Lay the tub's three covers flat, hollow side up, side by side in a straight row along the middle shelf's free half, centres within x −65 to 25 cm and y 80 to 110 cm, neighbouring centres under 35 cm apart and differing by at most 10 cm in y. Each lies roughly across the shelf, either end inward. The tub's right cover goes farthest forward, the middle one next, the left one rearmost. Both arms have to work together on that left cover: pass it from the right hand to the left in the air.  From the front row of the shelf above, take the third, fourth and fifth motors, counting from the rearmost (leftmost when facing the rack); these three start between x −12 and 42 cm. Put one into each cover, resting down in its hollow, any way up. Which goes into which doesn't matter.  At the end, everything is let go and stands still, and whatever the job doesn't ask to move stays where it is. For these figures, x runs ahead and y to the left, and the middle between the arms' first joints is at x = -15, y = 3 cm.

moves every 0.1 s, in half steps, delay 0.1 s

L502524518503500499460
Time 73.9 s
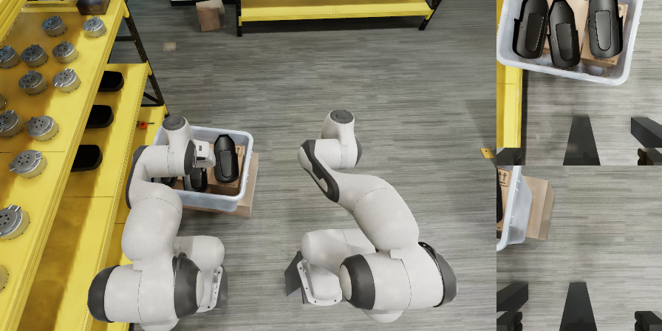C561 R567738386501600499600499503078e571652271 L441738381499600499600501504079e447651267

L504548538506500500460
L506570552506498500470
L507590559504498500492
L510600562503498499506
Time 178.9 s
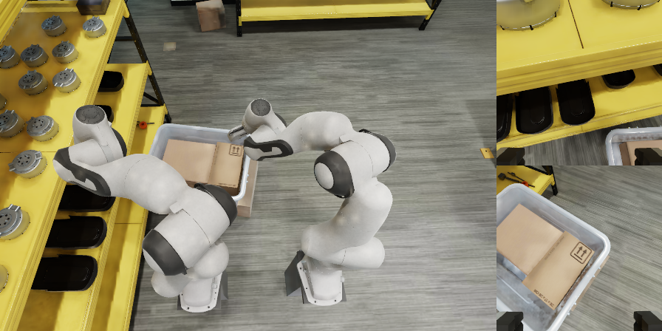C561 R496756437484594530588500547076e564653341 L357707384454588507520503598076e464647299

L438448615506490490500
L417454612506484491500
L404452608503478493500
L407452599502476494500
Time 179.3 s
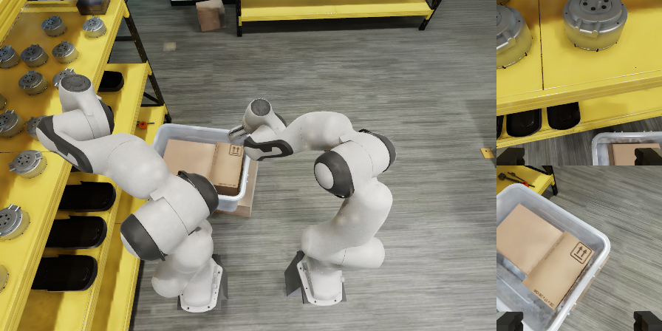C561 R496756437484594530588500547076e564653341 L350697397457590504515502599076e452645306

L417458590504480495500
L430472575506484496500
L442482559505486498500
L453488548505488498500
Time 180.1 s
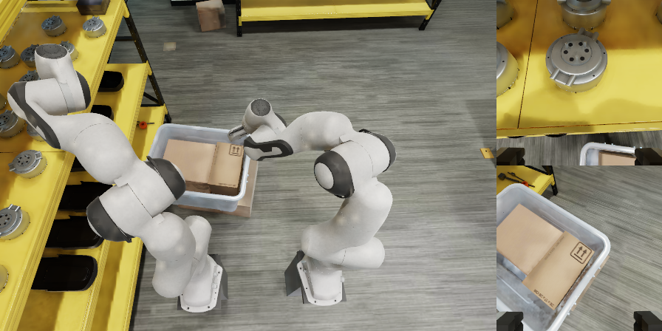C561 R496756437484594530588500547076e564653341 L339689409460592500503501600076e435646315

L468496537502494501500
L471500536504494501500
L474502533504496501500
L478506530
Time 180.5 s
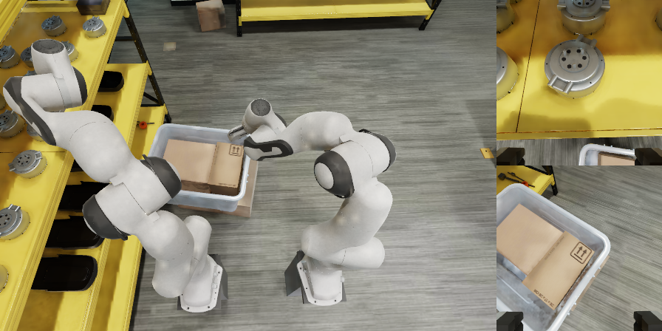C561 R496756437484594530588500547076e564653341 L337687410460592499502502600076e432647316

L481506527
L483508526
L483508526
L487508523
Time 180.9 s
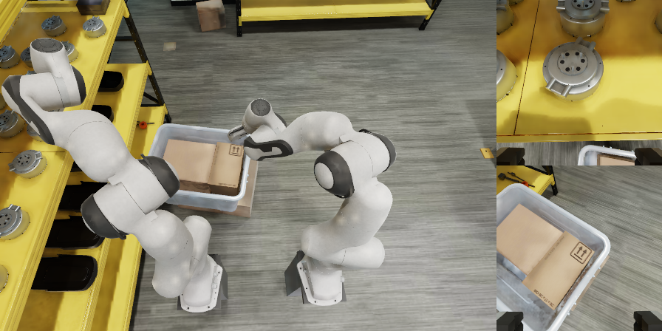C561 R496756437484594530588500547076e564653341 L336687411459591499501501600076e430647317

L490506520
L493502512
L498500506
L501496498
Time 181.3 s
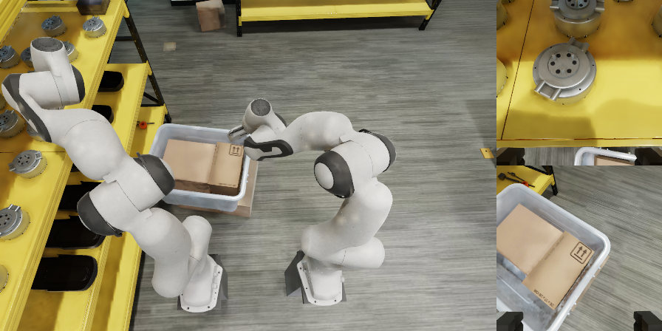C561 R496756437484594530588500547076e564653341 L335689414460592500500500600076e428648318

L502496494
L502496494
L502498494
L502498494
L502498494
L502498494
L502498494
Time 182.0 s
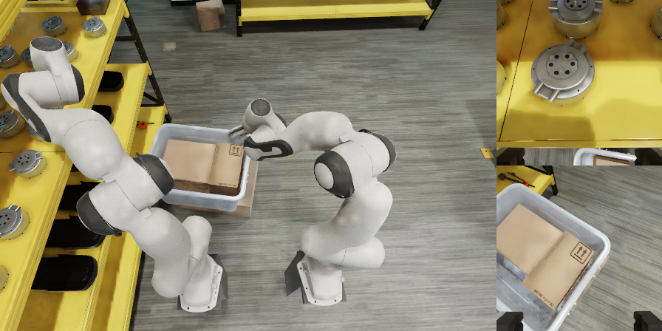C561 R496756437484594530588500547076e564653341 L335689414460592500500500600076e428648318

L504498495
L504498495
L504498495
L504500495
L504502495
L501504496
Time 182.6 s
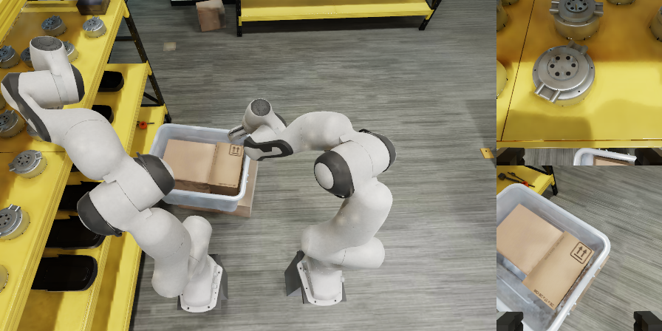C561 R496756437484594530588500547076e564653341 L335688414459591500500500600076e428648318

L501506496
L501504498
hold
hold
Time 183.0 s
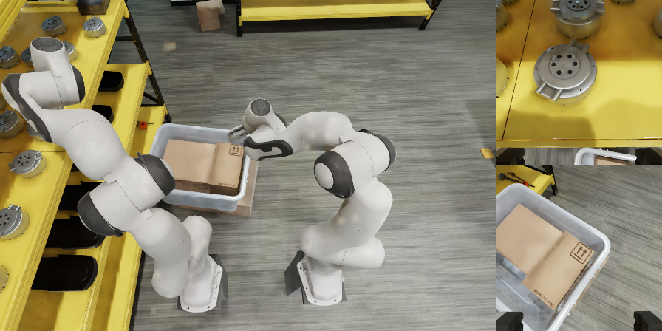C561 R496756437484594530588500547076e564653341 L335688413459591500500501600076e428648318

L472508495
L444516489501500503500
L420524486
L404532486500502504500
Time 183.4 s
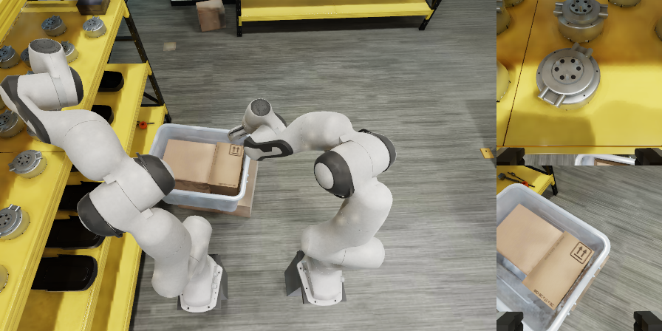C561 R496756437484594530588500547076e564653341 L331689411457590500499500600076e427648318

L396538491
L394540497499502502500
L390534502
L386528507500504500500
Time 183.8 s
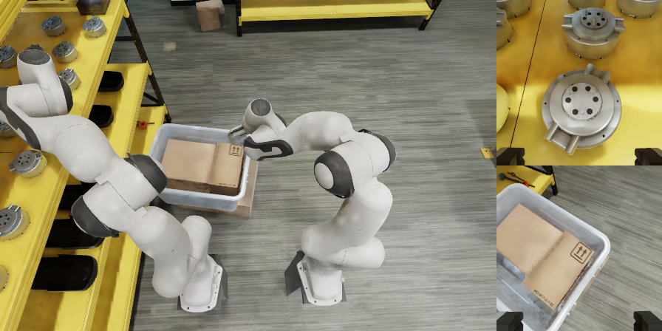C561 R496756437484594530588500547076e564653341 L318694407455589499498501600076e422650318

L399520510
L400514514
L397510515
L392508518
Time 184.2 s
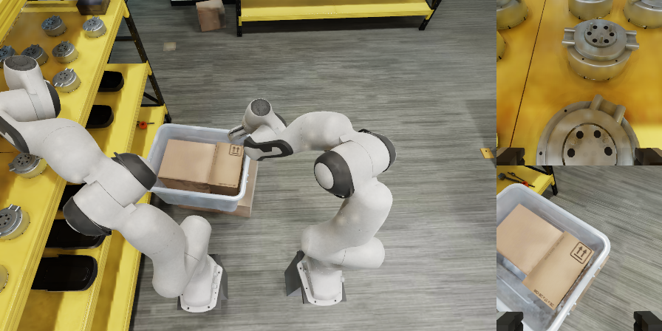C561 R496756437484594530588500547076e564653341 L307696406454589499499501600076e414654321

L386510516
L411516514
L437520514
L461522512
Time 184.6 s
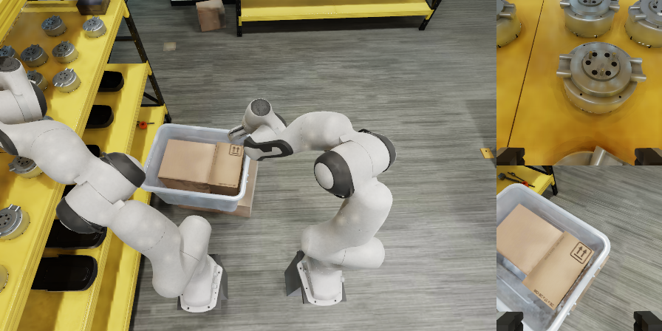C561 R496756437484594530588500547076e564653341 L296697407453589500500500600076e407658323

L476520512500500496500
L481528510506500490500
L483540511513502484500
L485552511518502477500
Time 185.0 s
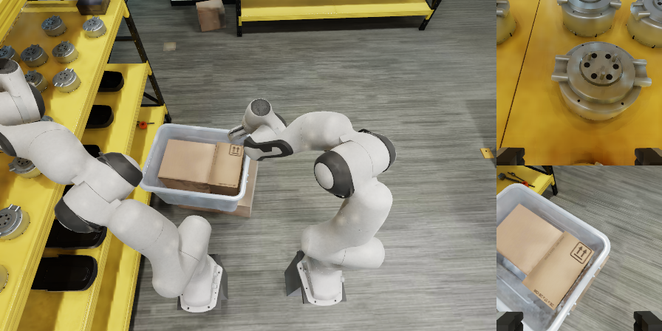C561 R496756437484594530588500547076e564653341 L295699407455589501499499600076e404660324

L484562509522502472500
L497550507517502479500
L512534507513504484500
L529520509509504488500
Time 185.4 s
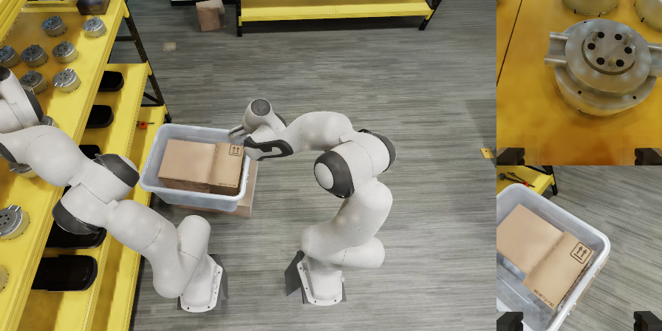C561 R496756437484594530588500547076e564653341 L294706407463593506499493600076e403660324

L539510509507504492500
L548504504505502493500
L551502496505500493500
L554502493505500493500
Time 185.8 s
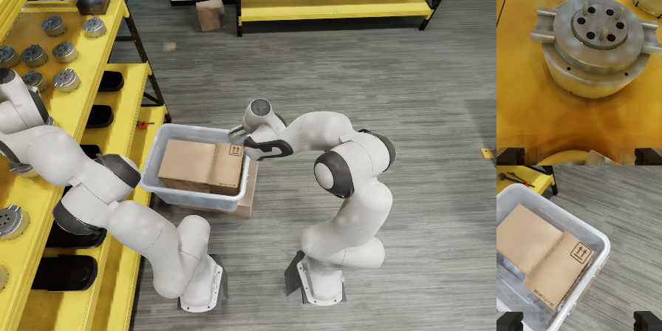C561 R496756437484594530588500547076e564653341 L299707409464593508501492600076e405659323

L556502494505498493500
L543504495504498495500
L540506496505496493500
L536506497507496494500
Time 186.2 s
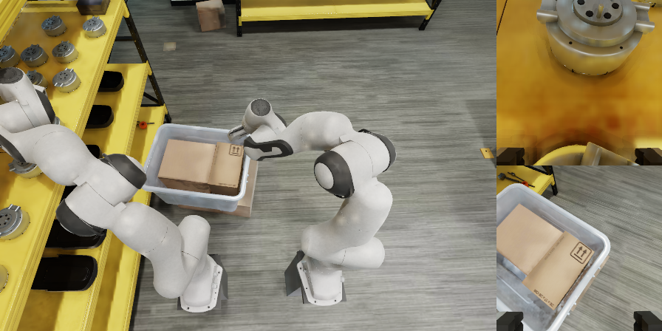C561 R496756437484594530588500547076e564653341 L305706409464593508502492600076e409656321

L533506498507496494500
L533508498505498493500
L532508500495498491500
L533508502487498490500
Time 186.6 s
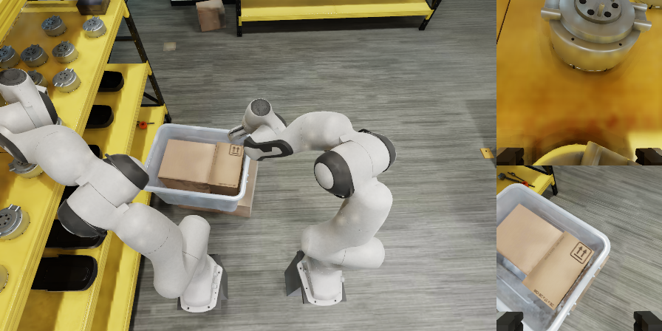C561 R496756437484594530588500547076e564653341 L306705408462592509501490600077e411655320

L533508502478498489500
L535506505474496490500
L534508511469498490500
L530514516469498490500
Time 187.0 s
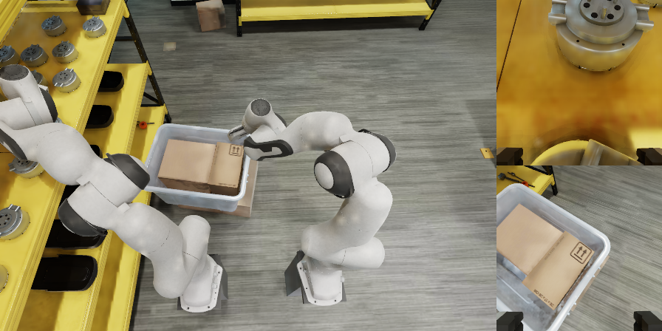C561 R496756437484594530588500547076e564653341 L307703407461592501501499600078e411655321

L527520519468498488500
L522526521468496488500
L520530521471496486500
L515530523472496489500
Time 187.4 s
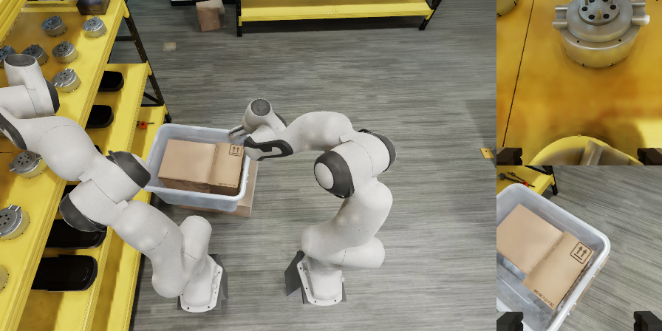C561 R496756437484594530588500547076e564653341 L311703407463592486501515599079e410656324

L498518523483496493500
L488512519491494494500
L483512517498494495500
L482512514500494496500
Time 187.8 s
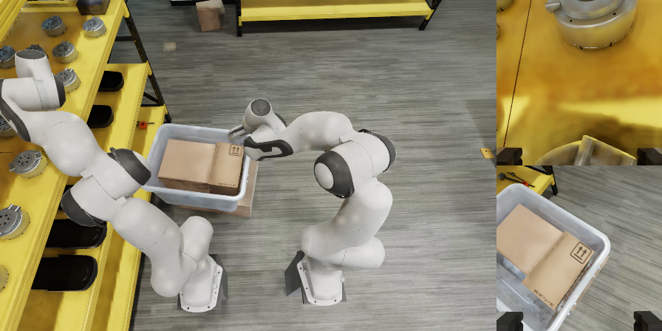C561 R496756437484594530588500547076e564653341 L313704408464591480502522597079e409658327

L483512515
L484512513
L483508515
L486504514
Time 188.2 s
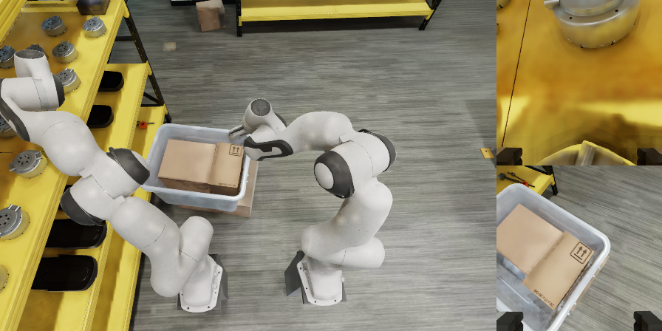C561 R496756437484594530588500547076e564653341 L312705408466591478500523597079e408659329

L491500512e497508514
L497496507
L501492503
L504490500
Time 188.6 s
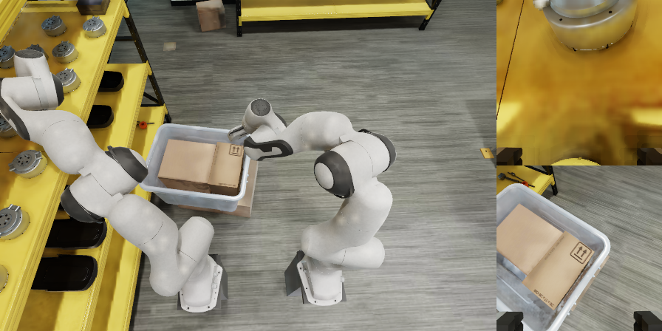C561 R496756437484594530588500547076e564653341 L310706411466591477499524597079e406661331

L504490495
L505494493
L505496493
L505498493
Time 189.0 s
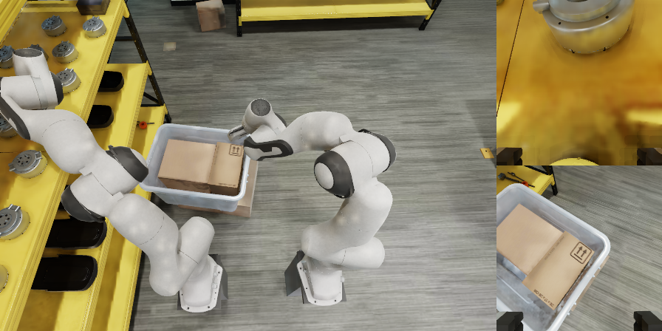C561 R496756437484594530588500547076e564653341 L310706411467592479499522598079e406662331

L505496493
L505496493
L505496493
L505500493
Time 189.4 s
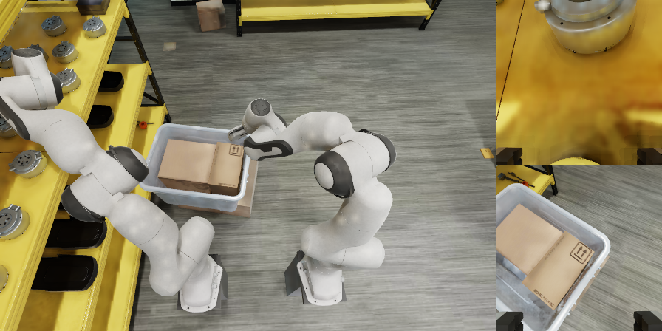C561 R496756437484594530588500547076e564653341 L310705411467592479499522598079e406661331

L504502495
L504504495
L503504497
hold
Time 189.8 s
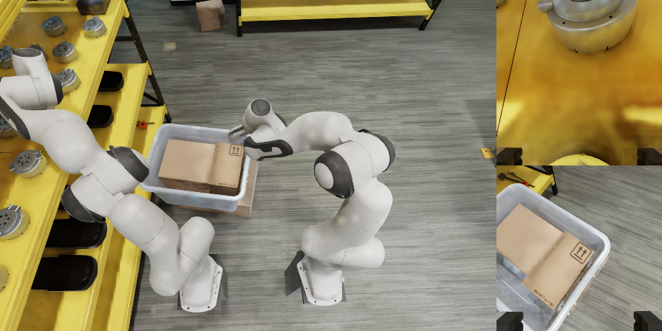C561 R496756437484594530588500547076e564653341 L311705410467592478499523597079e407661330

hold
L510502502508502501500
L523504502517502500500
L534506501523500501500
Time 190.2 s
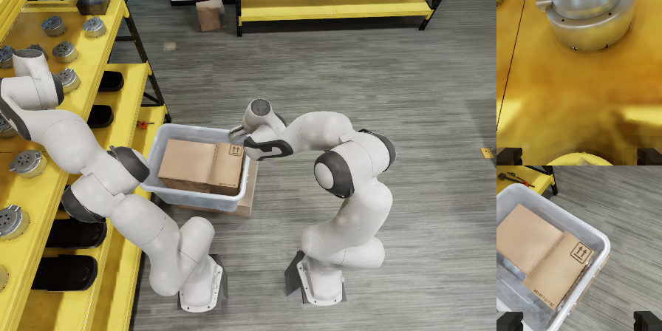C561 R496756437484594530588500547076e564653341 L312705411466592482500519598079e409659329

L538508496522498500500
L539510494520498499500
L530508495513496501500
L526508499513496501500
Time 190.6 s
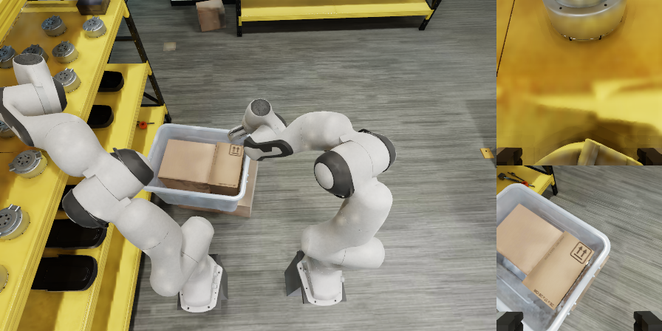C561 R496756437484594530588500547076e564653341 L316705410466594492502509600079e413655325

L525508501511496500500
L526508504513496499500
L527508502513494499500
L525506501512494498500
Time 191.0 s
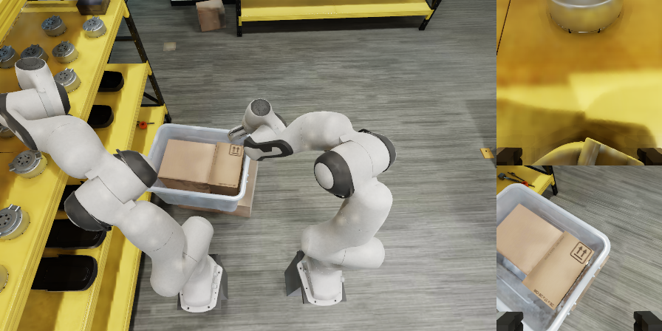C561 R496756437484594530588500547076e564653341 L318706410466594497502504600079e416653323

L521506502509494499500
L516504504504496500500
L511504504
L509504506
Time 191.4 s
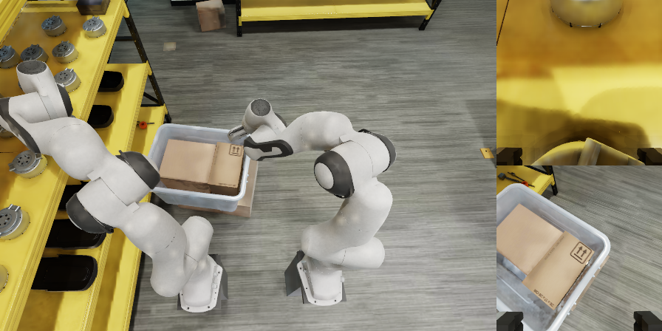C561 R496756437484594530588500547076e564653341 L320706410465594499502501600079e418652321

L508504507
L506504507
L504504506
L503502503
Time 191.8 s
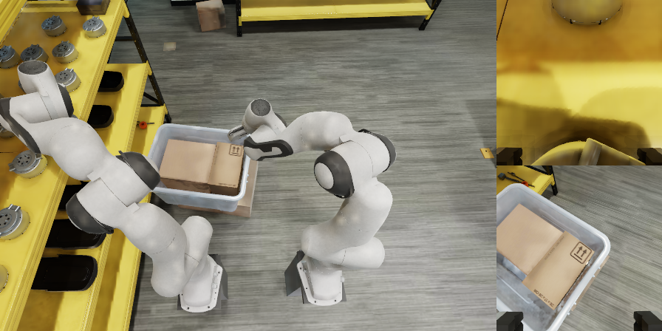C561 R496756437484594530588500547076e564653341 L321706410466594500500500600079e418652321

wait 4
L491484501
L485466500
L485440500
L487416499
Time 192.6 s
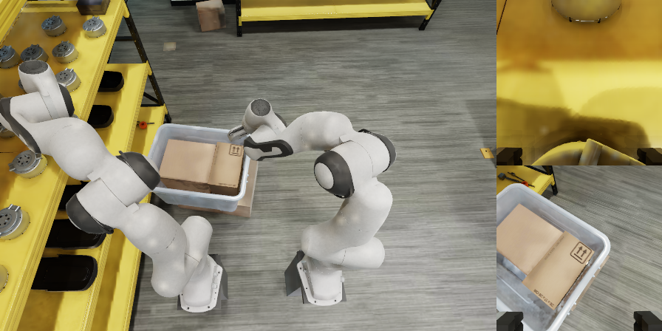C561 R496756437484594530588500547076e564653341 L321705410466594500500500600079e419652321

L515420506491506505500
L545432511486514509500
L549452511483516511500
L562474512479518515500
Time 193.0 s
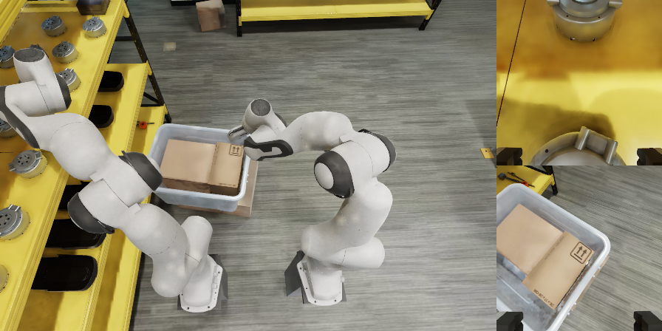C561 R496756437484594530588500547076e564653341 L325695412463593498502503600079e421651321

L570492508476520518500
L578504505473522519500
L587506504470522522500
L589504503469522524500
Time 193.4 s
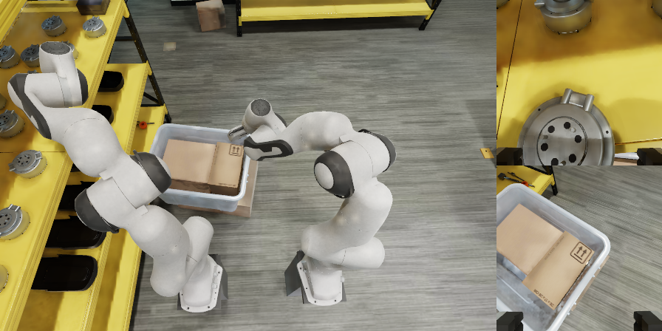C561 R496756437484594530588500547076e564653341 L337696415456589492512514598079e427649320

L582500500473518524500
L582500500471520525500
L581500497467524528500
L572502496464526531500
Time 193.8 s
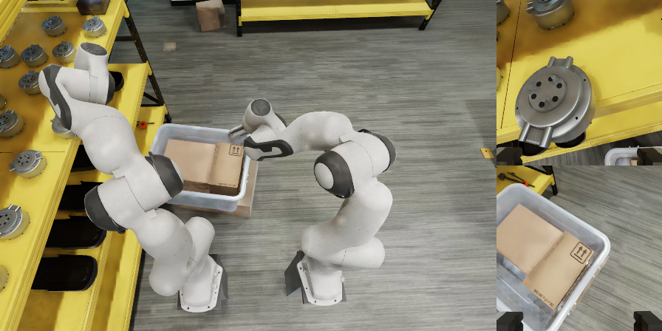C561 R496756437484594530588500547076e564653341 L350698417444582486521530593079e434647318

L564502495463528533500
L542500491463528533500
L524498488463528533500
L504496484463528533500
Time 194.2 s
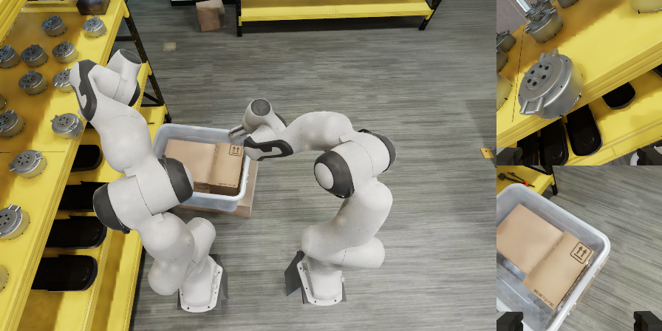C561 R496756437484594530588500547076e564653341 L359700418430569481527550582079e439646317

L490494481462528532500
L484492481460530531500
L481490484460532530500
L480490486460532530500
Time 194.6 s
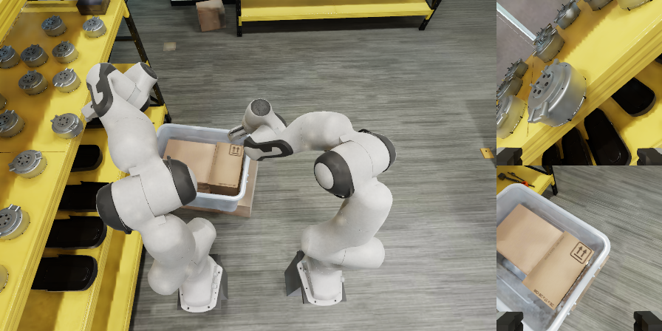C561 R496756437484594530588500547076e564653341 L358702415418553480528568567079e441646316

L482488486460534530500
L482488486460534531500
L481488484460532531500
L479488483460532530500
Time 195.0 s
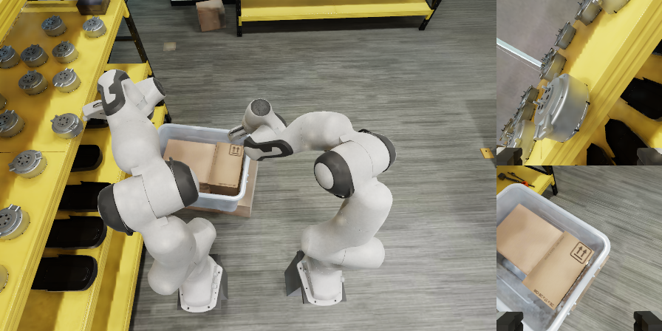C561 R496756437484594530588500547076e564653341 L356704414408536486525584549079e442646315

L477486482460532530500
L475486482460532530500
L475484482460530530500
L477484482463528528500
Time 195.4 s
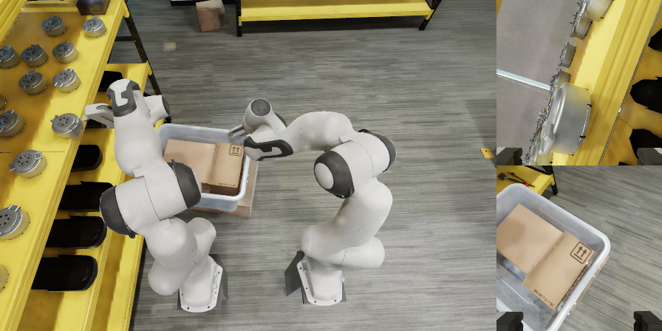C561 R496756437484594530588500547076e564653341 L353706412402520496518594528079e444646314

L478482485464526527500
L481480488470522522500
L481480488472520523500
L480480490472522523500
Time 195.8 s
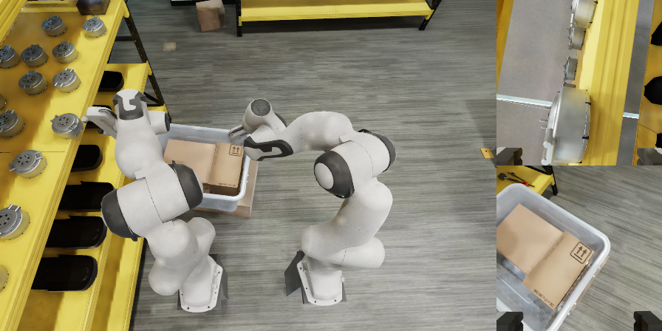C561 R496756437484594530588500547076e564653341 L351707411401509505509599512079e445645313

L482480491474520522500
L484478492481512516500
L489474496487506510500
L491470501493504508500
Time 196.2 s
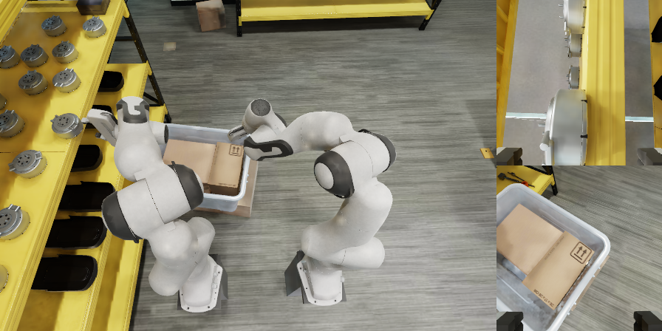C561 R496756437484594530588500547076e564653341 L350708409401503512503600502079e445645312

L492468503495504507500
L490468503495502507500
L491470501496502505500
L491474501
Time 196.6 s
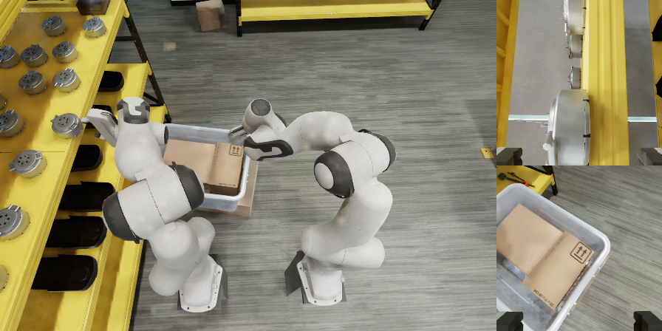C561 R496756437484594530588500547076e564653341 L349707409401501513501600500079e446645312

L494482504
L495490507
L499496508
L499502508
